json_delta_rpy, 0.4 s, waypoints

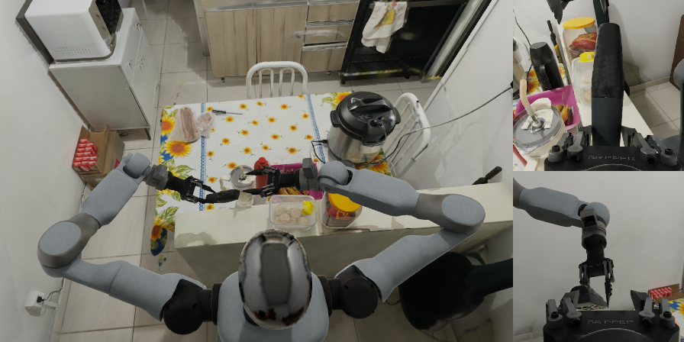R 393 47 287, 17 95 -26, 98 -20 -9, 69. L 402 179 172, -16 -82 -55, -95 27 -13, 40. Camera -128 30 1229, 51 -2 -86, -7 -100 -2

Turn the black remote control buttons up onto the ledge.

{"right": {"position": {"x": 29.4, "y": 4.2, "z": 71.8}, "rotation": {"roll": 20.6, "pitch": -6.4, "yaw": 7.6}, "grip": 0.69}, "left": {"position": {"x": 13.5, "y": -38.2, "z": 79.6}, "rotation": {"roll": -24.8, "pitch": 7.3, "yaw": 5.5}, "grip": 0.26}}
